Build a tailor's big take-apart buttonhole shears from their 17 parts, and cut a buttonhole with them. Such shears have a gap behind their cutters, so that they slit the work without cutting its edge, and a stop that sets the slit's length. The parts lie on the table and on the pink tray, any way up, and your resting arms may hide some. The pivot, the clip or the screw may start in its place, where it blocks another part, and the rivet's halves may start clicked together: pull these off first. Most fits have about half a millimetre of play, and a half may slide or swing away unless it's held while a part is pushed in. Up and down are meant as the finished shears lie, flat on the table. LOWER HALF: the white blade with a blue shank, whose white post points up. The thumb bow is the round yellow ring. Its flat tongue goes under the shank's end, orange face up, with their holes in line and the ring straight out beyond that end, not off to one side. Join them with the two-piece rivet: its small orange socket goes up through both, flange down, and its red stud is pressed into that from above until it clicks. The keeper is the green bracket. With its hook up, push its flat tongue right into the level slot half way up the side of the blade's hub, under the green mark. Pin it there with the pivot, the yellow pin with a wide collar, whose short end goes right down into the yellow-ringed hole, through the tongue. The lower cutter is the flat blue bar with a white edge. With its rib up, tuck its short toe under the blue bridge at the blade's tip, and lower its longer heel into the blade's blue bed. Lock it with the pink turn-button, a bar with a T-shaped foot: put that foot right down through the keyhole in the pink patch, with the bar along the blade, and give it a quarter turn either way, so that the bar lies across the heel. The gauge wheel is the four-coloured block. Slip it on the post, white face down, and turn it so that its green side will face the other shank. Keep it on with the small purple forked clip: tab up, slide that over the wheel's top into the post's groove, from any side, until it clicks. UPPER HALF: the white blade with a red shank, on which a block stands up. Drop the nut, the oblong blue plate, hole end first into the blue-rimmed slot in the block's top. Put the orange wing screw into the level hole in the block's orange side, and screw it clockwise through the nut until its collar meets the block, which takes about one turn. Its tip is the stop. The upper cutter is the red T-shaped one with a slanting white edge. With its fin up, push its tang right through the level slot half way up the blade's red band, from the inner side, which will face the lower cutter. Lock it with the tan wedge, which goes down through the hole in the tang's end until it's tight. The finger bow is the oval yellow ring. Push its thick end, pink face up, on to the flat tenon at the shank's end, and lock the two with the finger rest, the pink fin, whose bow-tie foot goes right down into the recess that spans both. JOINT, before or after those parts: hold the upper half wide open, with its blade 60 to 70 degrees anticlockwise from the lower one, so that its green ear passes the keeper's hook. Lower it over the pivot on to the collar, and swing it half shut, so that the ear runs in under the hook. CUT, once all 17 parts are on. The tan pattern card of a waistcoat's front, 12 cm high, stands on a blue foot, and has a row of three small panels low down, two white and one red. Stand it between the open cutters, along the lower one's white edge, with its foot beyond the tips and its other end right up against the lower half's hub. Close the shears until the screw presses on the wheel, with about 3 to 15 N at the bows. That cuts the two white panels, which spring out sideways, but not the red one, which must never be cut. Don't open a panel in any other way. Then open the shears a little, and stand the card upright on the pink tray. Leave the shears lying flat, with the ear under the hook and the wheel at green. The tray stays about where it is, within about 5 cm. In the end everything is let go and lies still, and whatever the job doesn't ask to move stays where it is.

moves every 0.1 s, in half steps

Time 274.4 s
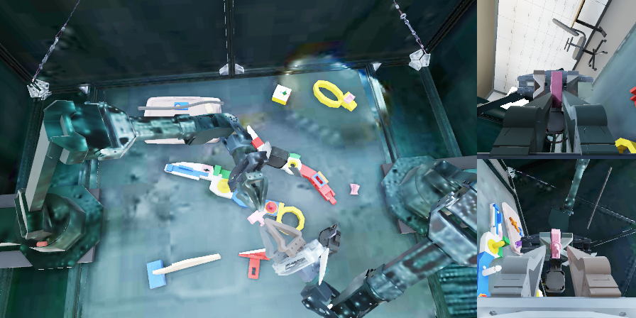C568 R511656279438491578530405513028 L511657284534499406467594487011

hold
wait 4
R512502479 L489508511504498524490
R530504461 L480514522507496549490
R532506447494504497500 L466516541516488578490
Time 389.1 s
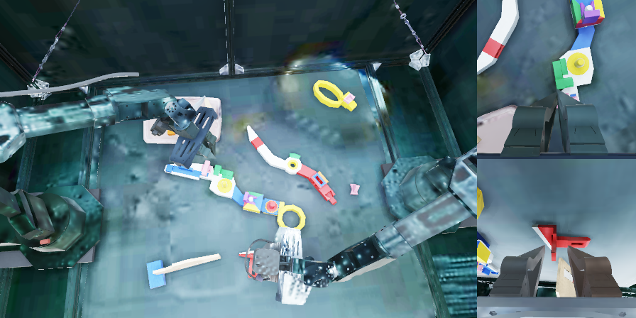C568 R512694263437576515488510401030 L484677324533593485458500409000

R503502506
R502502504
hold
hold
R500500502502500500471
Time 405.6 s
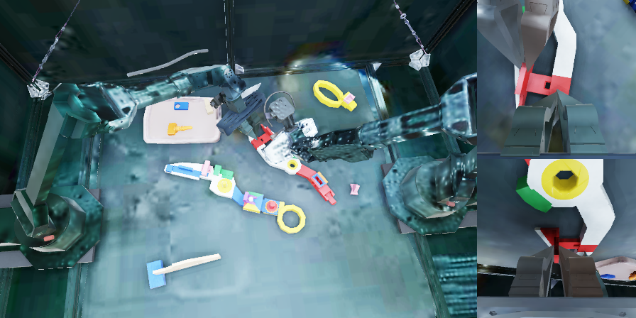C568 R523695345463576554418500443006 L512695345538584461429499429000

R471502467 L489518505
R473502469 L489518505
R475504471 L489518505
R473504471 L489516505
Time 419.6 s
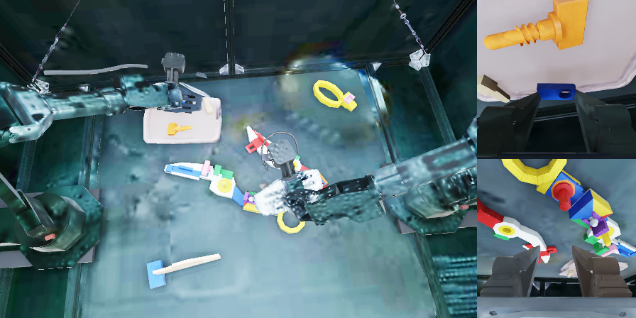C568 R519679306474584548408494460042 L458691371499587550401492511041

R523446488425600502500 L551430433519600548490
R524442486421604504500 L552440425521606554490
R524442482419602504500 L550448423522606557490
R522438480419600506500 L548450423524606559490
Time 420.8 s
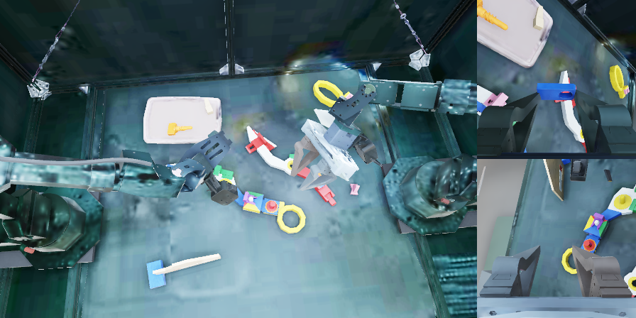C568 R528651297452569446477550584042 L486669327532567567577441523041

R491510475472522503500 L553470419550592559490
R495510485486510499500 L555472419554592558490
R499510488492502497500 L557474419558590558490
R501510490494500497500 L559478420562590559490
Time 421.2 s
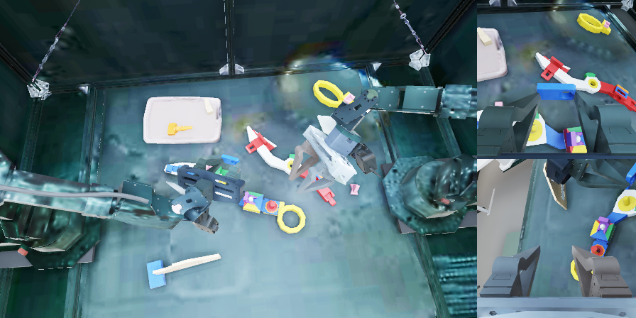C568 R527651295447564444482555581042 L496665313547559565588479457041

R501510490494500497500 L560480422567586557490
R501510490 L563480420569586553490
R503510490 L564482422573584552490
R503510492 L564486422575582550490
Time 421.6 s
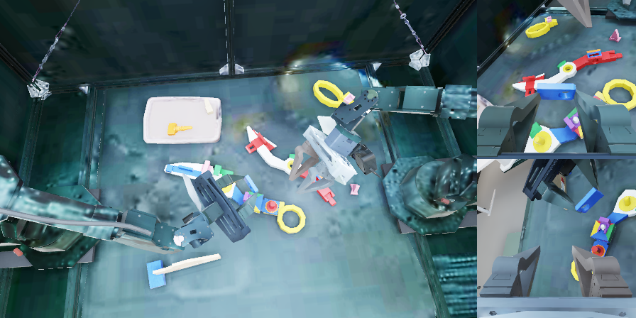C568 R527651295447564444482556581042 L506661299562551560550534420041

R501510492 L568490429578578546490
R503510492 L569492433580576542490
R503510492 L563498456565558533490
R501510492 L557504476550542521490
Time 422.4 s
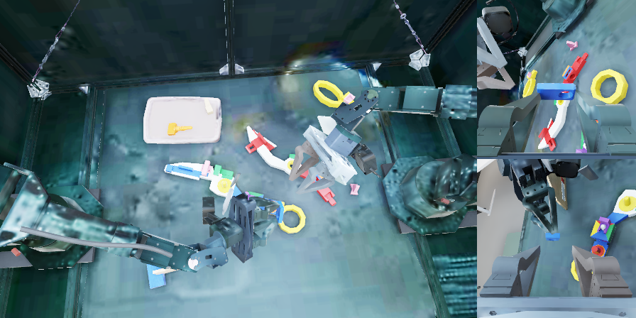C568 R527651295447564444482556581042 L521662286577541549496579439041

R501510492 L503496510
R501510490494500495500 L503496510
R501510490494498495500 L503496510
R501510490494498495500 L503496510
R501510492 L503496510
R501510492 L503496510
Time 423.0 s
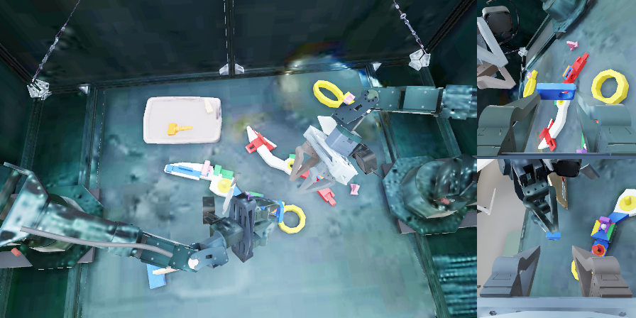C568 R528651295447564444481556581042 L521661287577541549496579439041

R499510492 L501498508
R499510492 L501498506
R499510492
R499510492
R499510492
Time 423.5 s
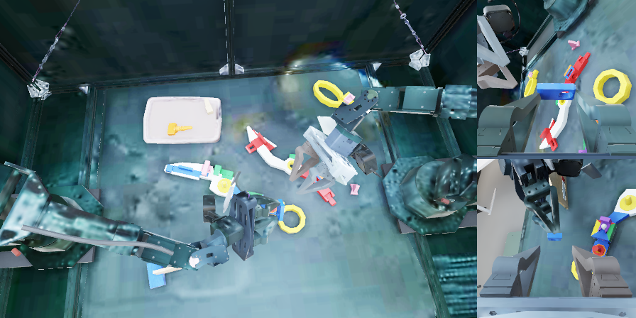C568 R528651295447564444481556581042 L521661287577541549497579439041

R501510494
R500508496
R500504498
R502504498
R502504498
R502504498
R502504498
R502504498
hold
R500504498
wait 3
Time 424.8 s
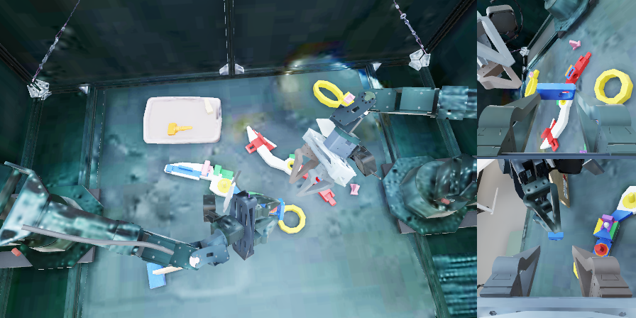C568 R528652294448563442482558580042 L521661288577541550497580440041

hold
R491514489
R484524480
R484522478
R486518482502500502500
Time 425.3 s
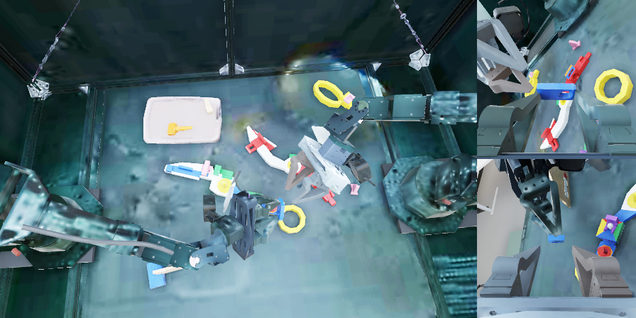C568 R525655291449564442482558580042 L521661288577541550497580440041

R485516486
R485514486
R489510491
R491510491
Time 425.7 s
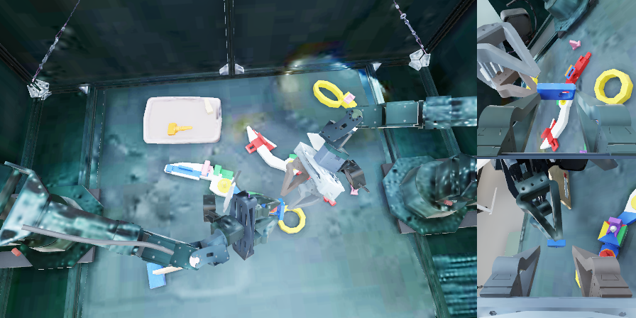C568 R523658289448564443482557580042 L521661288577541550497580440041

R491508493
R491508491
R491508491
R493506493
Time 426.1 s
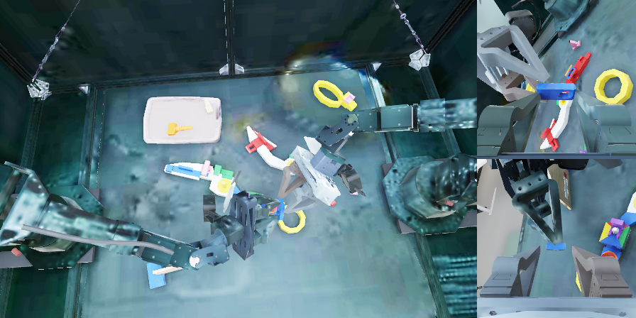C568 R522660287448564443482557580042 L521661288577541550497580440041

R494502497
hold
hold
hold
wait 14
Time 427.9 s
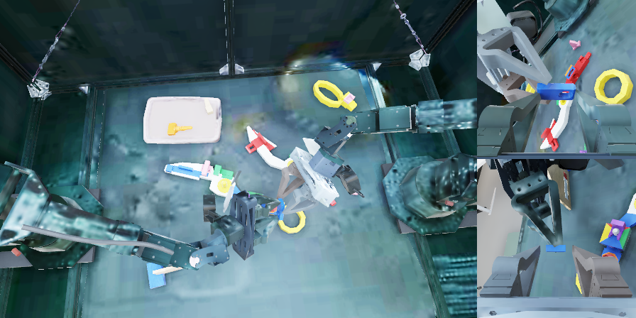C568 R521660287448564443482557580042 L521661288577541550497580440041

R500500502500500500469
R500500500500500500469
R500500500500500500481
R500500502500500500489
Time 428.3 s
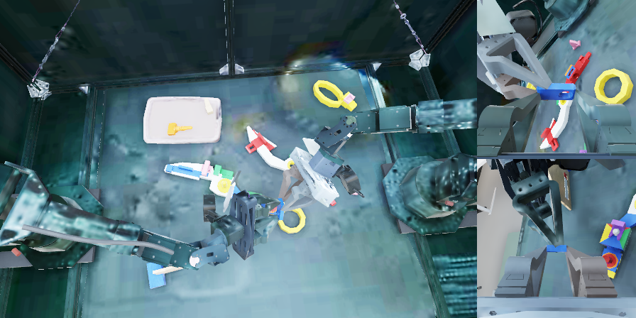C568 R521660287448564443482557580024 L521661288577541550497580440041

R500500502500500500489
R500500502500500500489
L498502496
L498504496
L499504494500502500514
L498504496500500500514
L498506496500500502511
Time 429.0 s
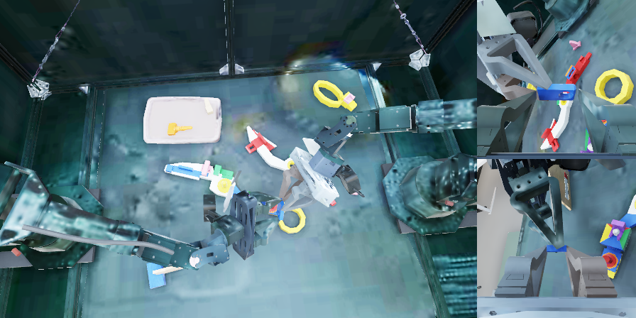C568 R521660287448564443481557580024 L521661288577540550497580440052

L498506498
L498506498
L500504498
L500504498
L498504496
L500504496
L486494484
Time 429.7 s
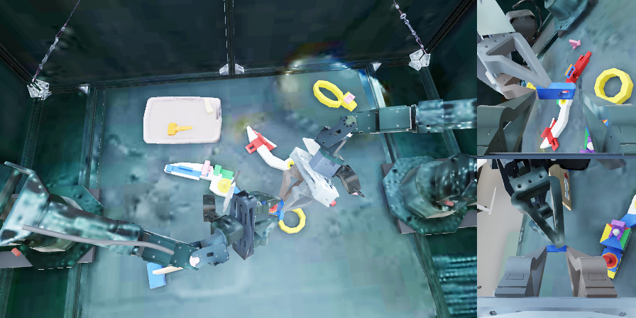C568 R521660287448564443481557580024 L521661288576541550497580440054

L468486475
R523506508506498503490 L457478467
R545508517512496503490 L455474467
R581516530524490504490 L468482479
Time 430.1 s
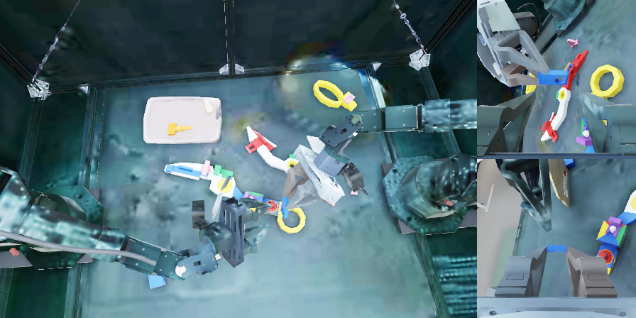C568 R524660288448564444479554582024 L516659284576541550496580440054

R602524541532486505490 L483492490
R613534552540482506490 L490498497
R615542558544478504490 L492498499
R605554571552470503490 L494496497
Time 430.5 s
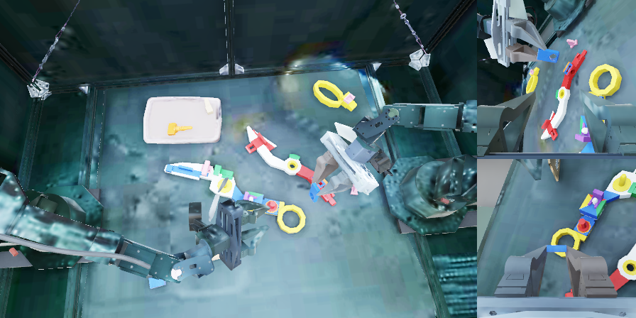C568 R543664298450575456464529589024 L514658283576541550496580440054

R594562580558462502490 L494498499
R557578574553462497490 L494498499
R524588565547466493490 L494498499
R506584537527478493490 L494498499
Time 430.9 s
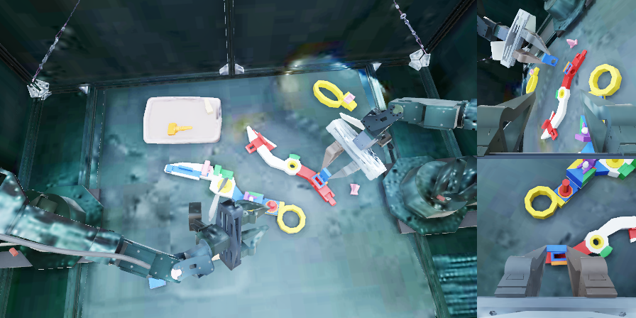C568 R551676311457585470445501583024 L514658283576541550496580440054

R507574515513488493490 L494498499
R508548501503496494490 L494498499
R508526497 L496498500
R511516493
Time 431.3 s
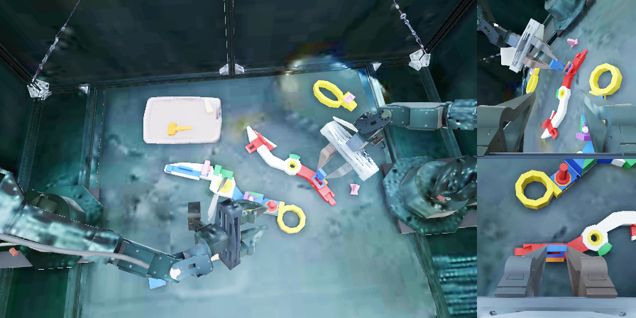C568 R551682313459587472443499582024 L514658283576541550496580440054

R511514493
R511514493
R511512493
R511512493
R509512493
R509512493
R511512493
R511512493
R511512493
R511512493
R509512493
R507510495
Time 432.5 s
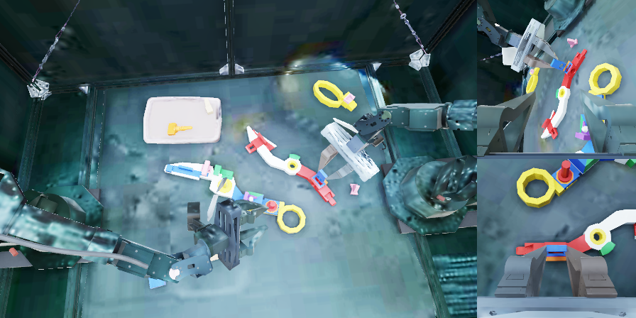C568 R551683312460587472443500582024 L514658283576541550496580440054

R504506496
R504504496
R504504496
R504504496
R504504496
R504504496
R502504496
R502504496
R502502498
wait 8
R500506502500500502490
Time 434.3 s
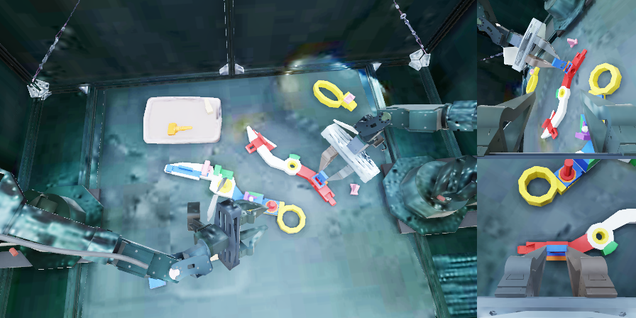C568 R552683312460587472442500581024 L514658283576541550496580440054

R498512504
R498516504498502504490
R500512504
R500506504
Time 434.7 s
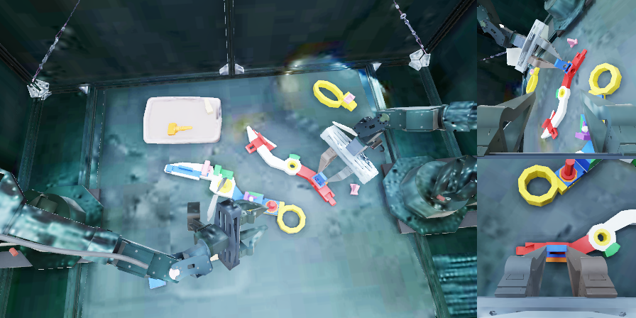C568 R552685311459586471441500581024 L514658283576541550496580440054

hold
hold
hold
hold
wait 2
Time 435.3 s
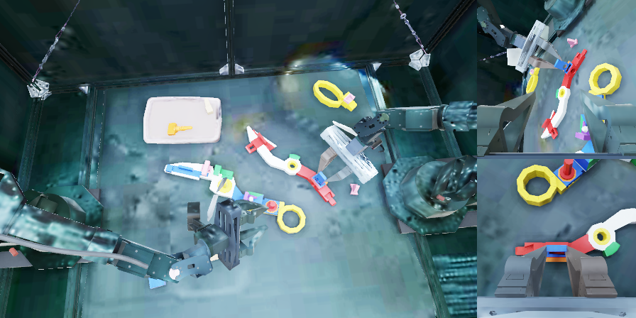C568 R552685312459586471442500581024 L514658283576541550496580440054

hold
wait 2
R500506500
R502512498
R502514500
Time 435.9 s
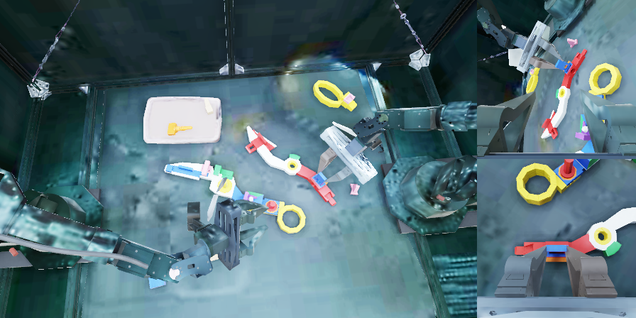C568 R552687312459586471442500581024 L514658283576541550496580440054

R500514500
R500516500
R502516500
R502512500
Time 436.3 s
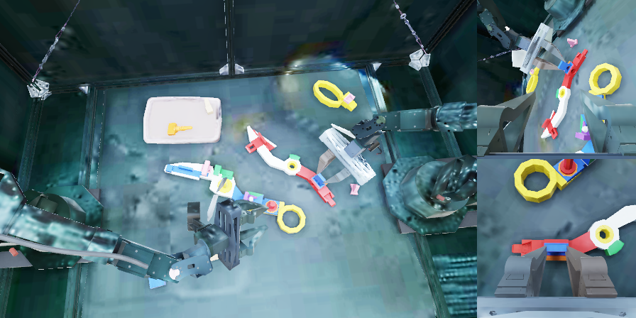C568 R552689312459586471442500581024 L514658283576541550496580440054

R500506500
hold
hold
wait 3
R502506500
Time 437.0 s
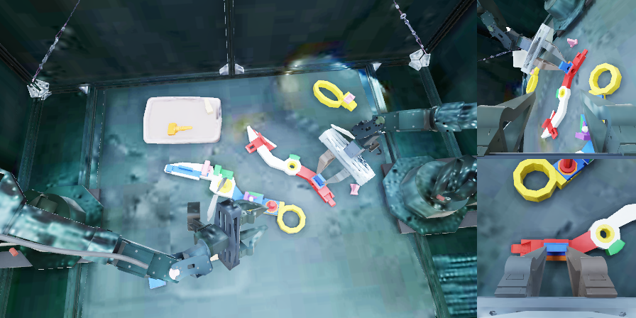C568 R552690312459586471442500582024 L514658283576541550496580440054

R502510500
R502510500
R502512502
R504514502
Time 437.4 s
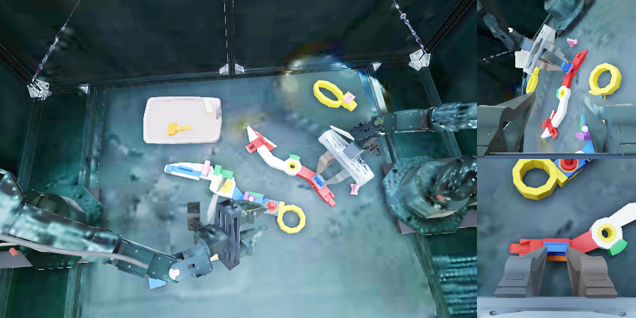C568 R552692312459586471442500581024 L514658283576541550496580440054

R504514500
R502506500
R502504500
R504504500
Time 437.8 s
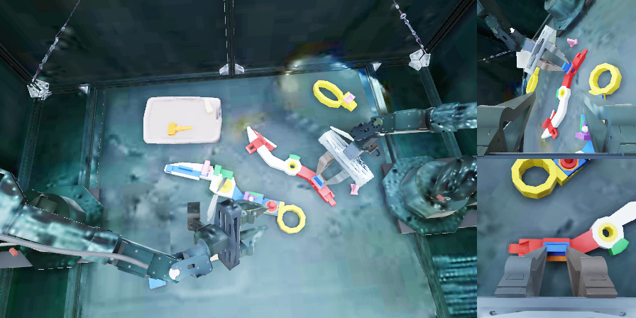C568 R552692312458586471442500582024 L514658283576541550496580440054

R504504500
R502504500
R502504500
R504504500
R504504500
R502504500
R504504500
R504504500
R502504500
R502504500
R504504500
R504504500
R504504500
R500500500 L488504521489480493481
R498496502500500502490 L476508542477458488481
R498496500500500502514 L454514574462428478489
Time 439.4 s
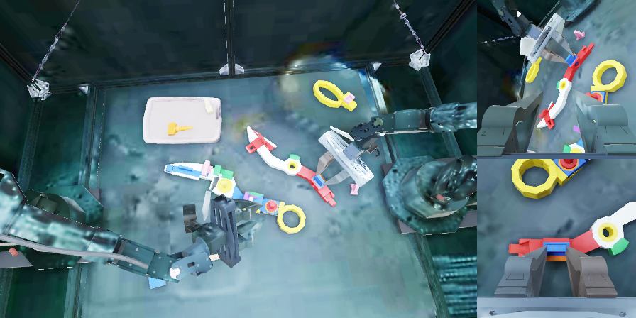C568 R552692312458586471442500582024 L511658286572542555506576435037

R498496500500500500513 L442520593455410471500
R498496500500500500510 L433526608451398465500
R498496500 L428528617453390465500
R500480504 L423530621456388463500
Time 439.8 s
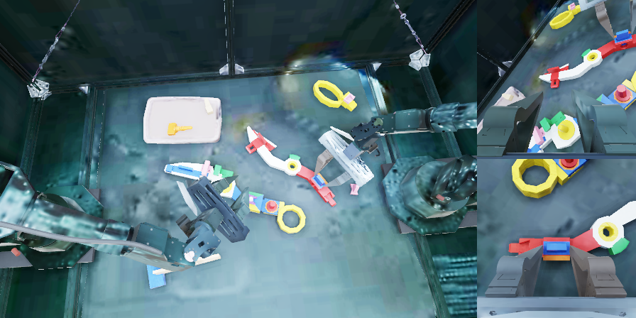C568 R552692312459586471442500581035 L499662305538551577565545439036

R503464506 L421530621460386462500
R499466506 L421532619464386460500
R493476507 L421530619466386460500
R489484507 L422530617470386461500
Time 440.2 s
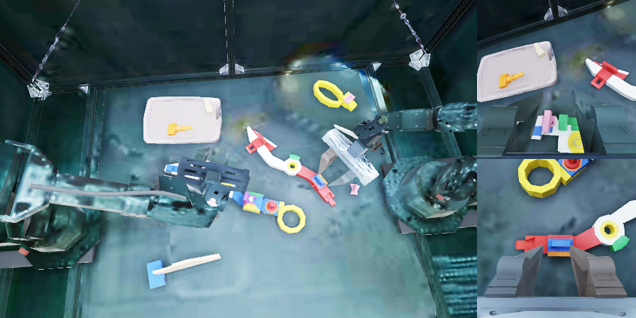C568 R554690312460586470442501581035 L486666322502563578597518483036

R489486507 L424530613474386463500
R489486507 L429530605477392467500
R487486507 L431530600479398470500
R487486507 L436530594483402472500
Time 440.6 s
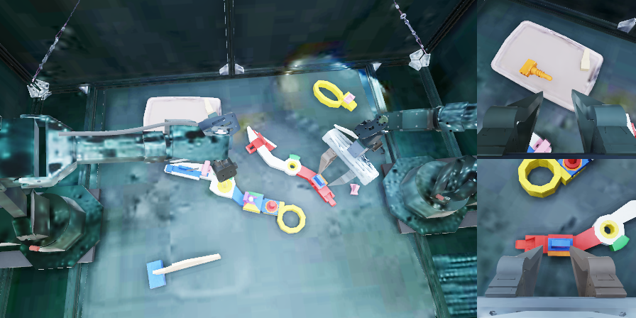C568 R554690312460586470442501581035 L472671343468577554585498553036

R487486507 L440530590485404474500
R489488507 L443528587484408476500
R489488505 L445530583486412478500
R489488505 L450532579486416480500
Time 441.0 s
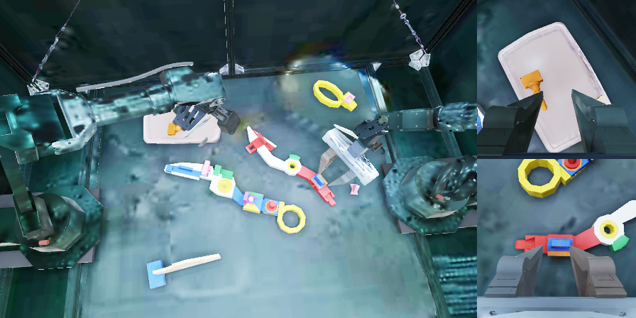C568 R554690312460586470442501581035 L462676358456586526544496590036

R487486507 L454536574488418483500
R489488507 L466540557489436487500
R489488507 L478540540493454489500
R489488505 L492526519497476494500
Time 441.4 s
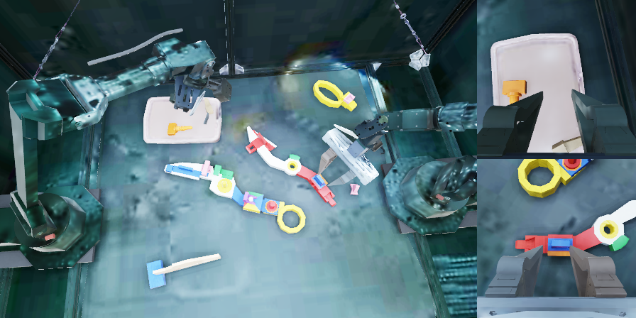C568 R554690312460586470442501581035 L456682368456590505510499600036

R489488505 L503512508498488496500
R489488505 L508504503
R489488507 L506500503
R487486507 L504500502
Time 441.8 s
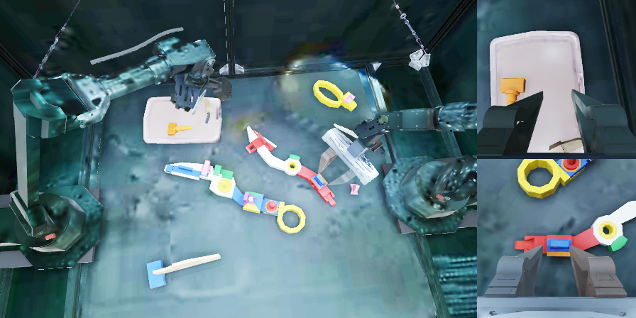C568 R554689312459586470442501581035 L456683368457590503508500600036

R489490505 L504500502
R492492503 L504500502
R494492503 L502500504
R492492503 L502500504
R492492503 L504500502
R494492503 L504500502
R494492503 L504500502
R494492503 L504500502
R492492503 L504500502
R494492503 L504500502
R494492503 L504500504
R494492503 L506502483
R494492503 L508504463
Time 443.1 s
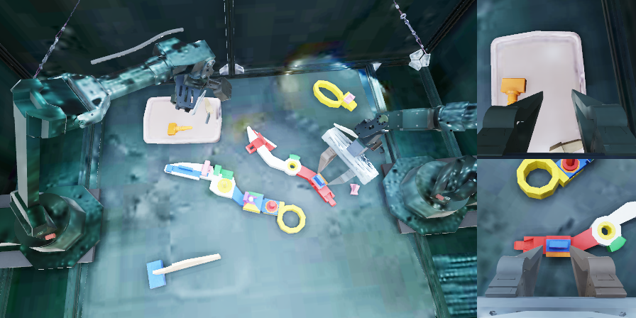C568 R554689312459586470442500581035 L456684367456590502506500600036

R494492503 L508506444
R492492503 L515500435
R494492503 L515502435
R494494503 L510506443
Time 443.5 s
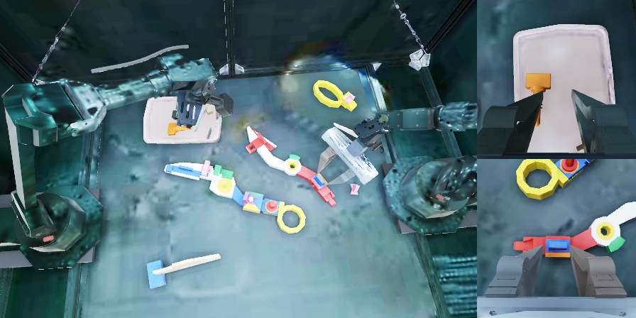C568 R553689312459586470442500581035 L457687356456590503507500600036

R494494501 L508506459
R494494501 L505512474
R496494502 L506514484
R496496504 L503516488
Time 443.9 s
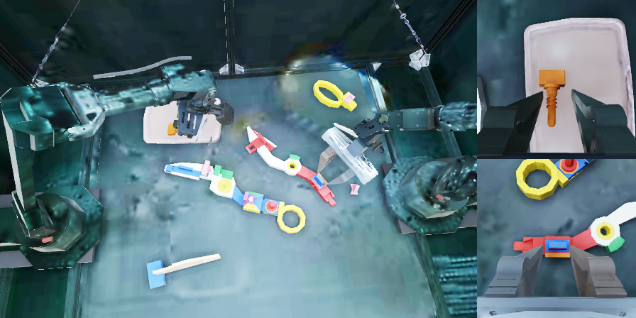C568 R553689312459586470442500581035 L457689352456590503507500600036

R496496504 L505516488
R496496502 L503514488
R496496502 L503514490
R496496502 L503516494
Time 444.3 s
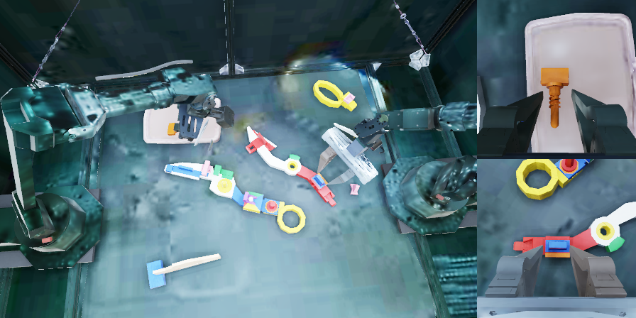C568 R553689312459586470442500581035 L458691351457590504507499600036

R496496502 L502518496
R496496502 L501522494
R496496502 L499518494
R496496502 L501514494
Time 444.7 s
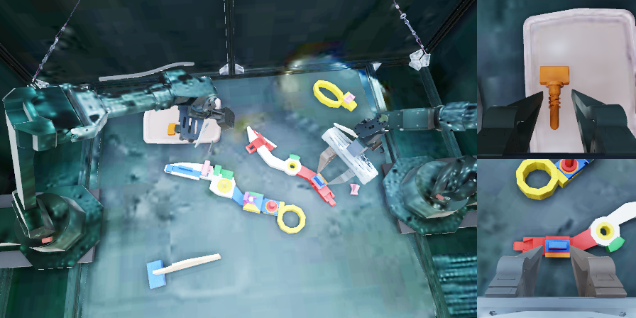C568 R553689312459586470442500581035 L458693351458591504507499600036

R496496502 L501510494
R496496502 L501508494
L501508494
L501506494
